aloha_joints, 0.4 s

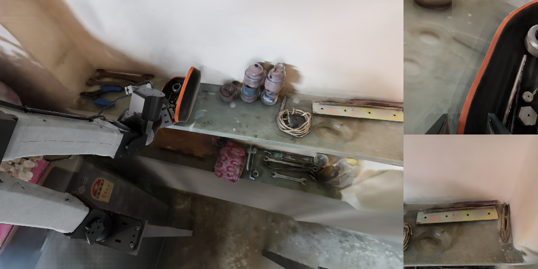R joints -18 51 64 -48 -16 -10, 274 -353 307, 84 1 -55, 0 -100 -1, 98. L joints -18 93 28 19 -28 -34, 353 275 27, 73 25 -63, 41 -91 11, 25. Camera 54 -3 554, 41 20 -89, 23 -97 -11
[-0.323, 1.622, 0.487, 0.331, -0.490, -0.598, 0.26, -0.313, 0.893, 1.123, -0.833, -0.271, -0.167, 1.00]

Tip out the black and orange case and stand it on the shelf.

[-0.306, 1.627, 0.486, 0.345, -0.462, -0.576, 0.25, -0.313, 0.893, 1.123, -0.833, -0.271, -0.167, 1.00]
